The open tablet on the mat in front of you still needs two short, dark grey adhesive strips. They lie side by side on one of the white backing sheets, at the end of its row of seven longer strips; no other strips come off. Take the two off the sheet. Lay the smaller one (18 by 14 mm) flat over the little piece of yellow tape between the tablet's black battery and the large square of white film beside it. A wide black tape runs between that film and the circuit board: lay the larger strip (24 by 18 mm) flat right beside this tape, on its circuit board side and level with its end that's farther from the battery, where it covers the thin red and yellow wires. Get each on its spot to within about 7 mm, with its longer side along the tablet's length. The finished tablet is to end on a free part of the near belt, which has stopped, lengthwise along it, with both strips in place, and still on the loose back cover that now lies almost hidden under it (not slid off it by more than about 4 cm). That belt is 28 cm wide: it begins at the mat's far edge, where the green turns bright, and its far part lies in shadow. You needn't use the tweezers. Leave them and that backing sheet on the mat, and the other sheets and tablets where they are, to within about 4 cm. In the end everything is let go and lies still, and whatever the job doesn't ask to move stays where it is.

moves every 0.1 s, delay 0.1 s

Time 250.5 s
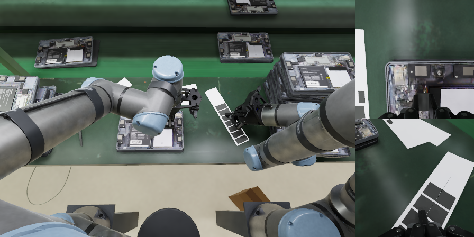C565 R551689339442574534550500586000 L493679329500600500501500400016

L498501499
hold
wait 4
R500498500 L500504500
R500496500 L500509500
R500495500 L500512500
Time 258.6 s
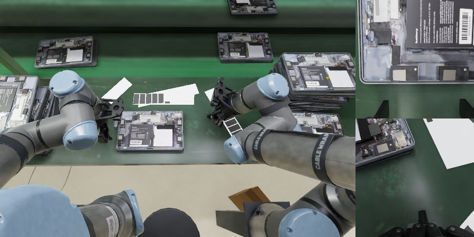C565 R530685334461591510529502596000 L436685322508600500502500400088

R449492464497475473500
R457489466499477476500
R466488470500481480500
R476489478501485485500
R485492486501490490500
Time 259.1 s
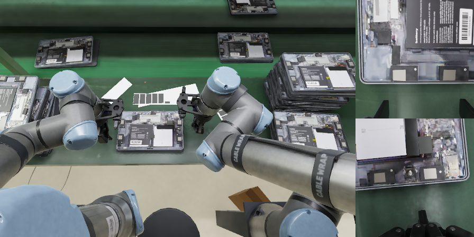C565 R515684324486599500505501600000 L436685322508600500502500400088

R491494492501494494500
R495496496500497497500
R497497498
R498498500
R499499500
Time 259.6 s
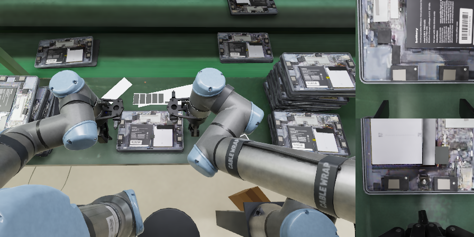C565 R513683322493600499498500600000 L436685322508600500502500400088

R499499501
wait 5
R499505500 L501506500
R498510501 L501512499
R497513502 L501516499
R498516501 L501518499
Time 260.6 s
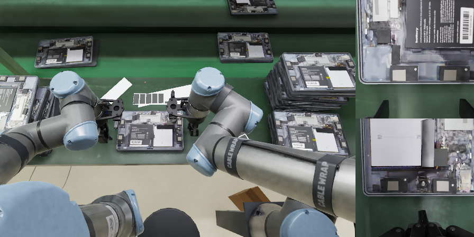C565 R512683322492600500498500600000 L436686322508600500502500400088

R499518501 L501519499
R500516500 L502517499
R500515500 L502514499
R500512499 L503511500
R500509499 L503508500
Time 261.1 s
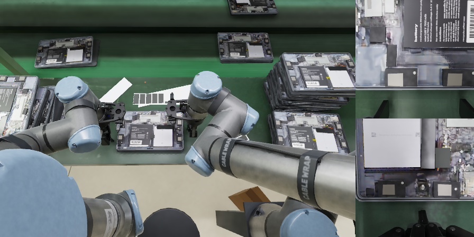C565 R511687322492600500498500600000 L436691321508600500502500400088

R500507499 L504506500
R500505499 L504504500
R499503499 L504503500
R499502499 L504502500
R499501499 L504501500
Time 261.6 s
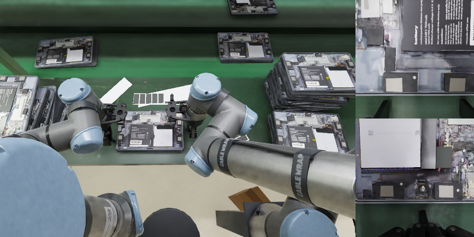C565 R511689323492600500498500600000 L437693321508600500502500400088

R498501499 L504501500
R498501499 L505500500
R497500500 L505500500
R497500500 L506500500
R496499501 L507500500
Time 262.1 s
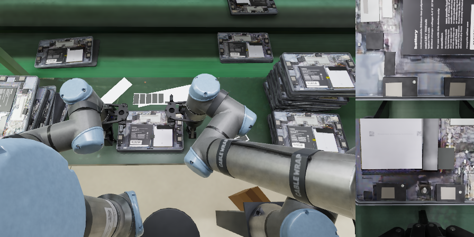C565 R511690322493600499498501600000 L438693321507600500502500400088

R495499501 L508500500
R495499501 L508500500
R494499501 L508500501
R493500500 L509500501
R494500500 L507500501
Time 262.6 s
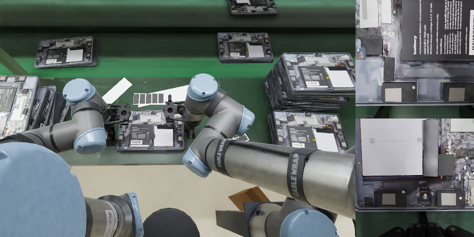C565 R509689322492600499498500600000 L440693321507600500502500400088

R495500500 L506500501
R495499500 L506499501
R495498500 L506499501
R495494500 L506495501
R495491500 L506492501
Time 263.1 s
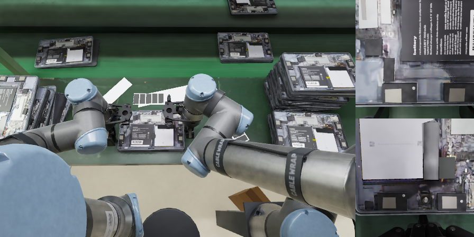C565 R509690322493600499498500600000 L440693321506600500502500400088

R495485500 L506486501
R495479501 L505482502
R495477501 L505480502
R494480501 L505484502
R494485501 L505489501
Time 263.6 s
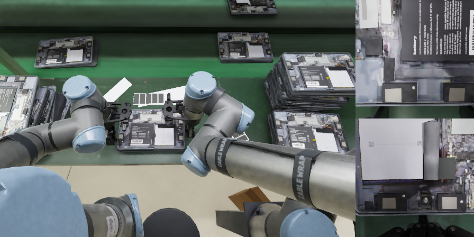C565 R509687322494600499499501600000 L441690321507600500502499400088

R494490501 L505493501
R494493501 L505496501
R494494501 L504497502
R494495501 L504498502
R494495501 L504499502
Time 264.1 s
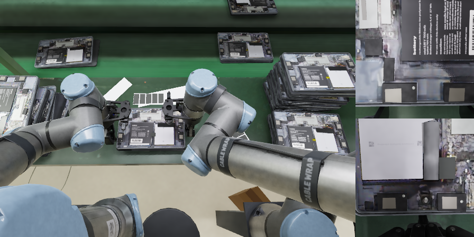C565 R510685322494600499498501600000 L441688321507600500502499400088

R494495501 L504499502
R494495501 L505499502
R494496501 L505499501
R494496501 L505499501
R494496501 L505499501
R494496501 L505499501
R494496501 L505499501
R494495507 L504499507
R494495513 L504499513
R494495518 L504498519
R494495522 L504498523
R495495523 L505498525
R495495524 L505498526
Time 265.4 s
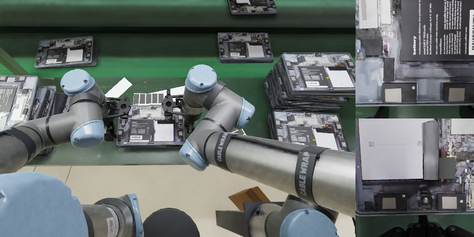C565 R509684326494600499498500600000 L440687325506600500502500400088

R494495524 L505498526
R494495523 L505498524
R494496523 L505499524
R494496523 L505499524
R494497524 L505499525
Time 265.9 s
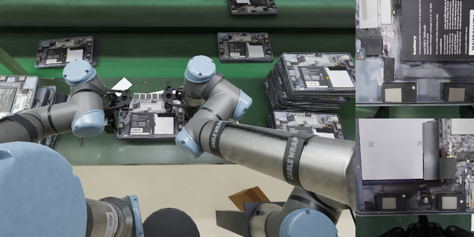C565 R509684332494600500499500600000 L440687331506600500502500400088

R494497524 L505500526
R494497525 L505500526
R494497525 L505500526
R494497525 L505500526
R494497523 L505499525
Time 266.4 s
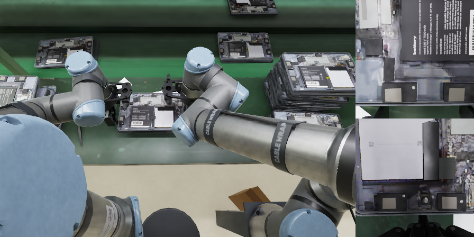C565 R509684340494600500499500600000 L440687339506600500502500400088

R495497523 L505499525
R495497523 L505499525
R495497523 L505500525
R495497524 L505500526
R495497524 L505500526
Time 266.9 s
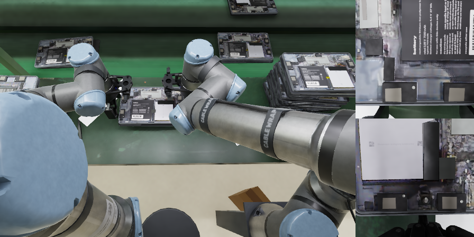C565 R509684347494600500499500600000 L440687346506600500502500400088

R494497524 L505500526
R494497525 L505499526
R494497523 L505499524
R495497523 L505499524
R495497523 L505500525
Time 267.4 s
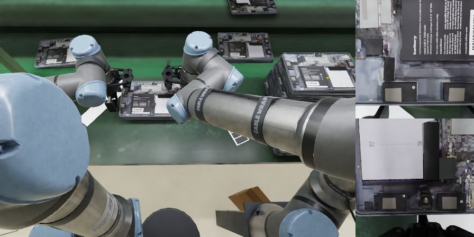C565 R508684354494600500499500600000 L439687353506600500502500400088

R495497523 L505500525
R495497524 L505500526
R495497524500500502500 L505500526
R495497524 L505499526
R495497525 L505499526
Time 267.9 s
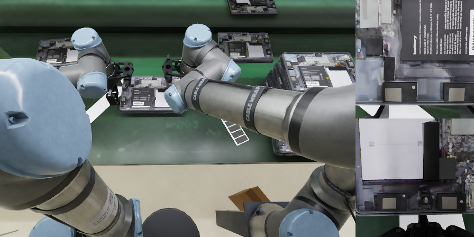C565 R508683361494600500499500600000 L439687361506600500502500400088

R495497523 L505499524
R495497523 L505500524
R495497523 L505500525
R495497523 L505500525
R495497524 L505500526
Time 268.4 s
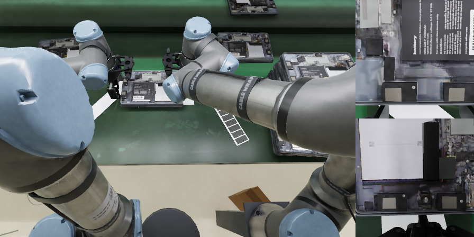C565 R508683369493600500499500600000 L439687368506600500502500400088

R495498524 L505500526
R495498524 L505500526
R495498524 L505500526
R495497523 L506499524
R495497523 L506499524
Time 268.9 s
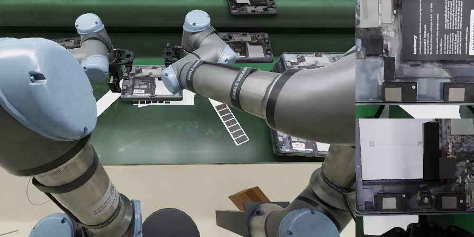C565 R508683376493600500499500600000 L439687375506600500502500400088

R495497523 L506499524
R495497523 L505500525
R495497524 L505500526500501498500
R495498524 L505500526
R495498524 L505500526
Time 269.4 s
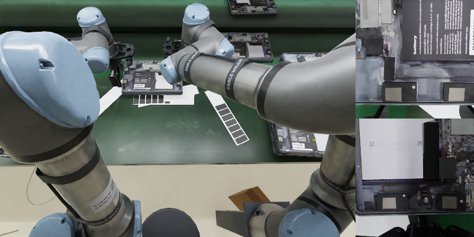C565 R508683383493600500499500600000 L439687382507600500502500400088

R495498524 L506500526
R495498522 L506500524
R495497522 L506500524
R495497523 L505499524
R495497523 L505499525
